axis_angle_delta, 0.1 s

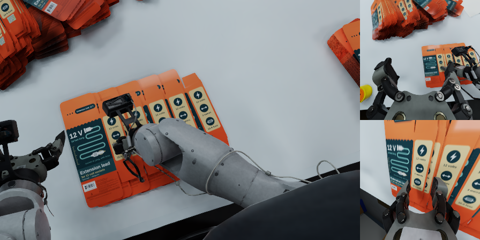R 431 137 33, 29 40 -87, 18 -92 -36, 55. L 446 303 253, 79 -6 -61, -8 -100 0, 120. Camera 196 61 1063, 24 -8 -97, -31 -95 0

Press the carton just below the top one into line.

right position: 0.4 -0.4 0.5; rotation: -0.78 -0.62 -0.10 0.1; gripper: 5.5
left position: 0.0 0.0 0.0; gripper: 12.1
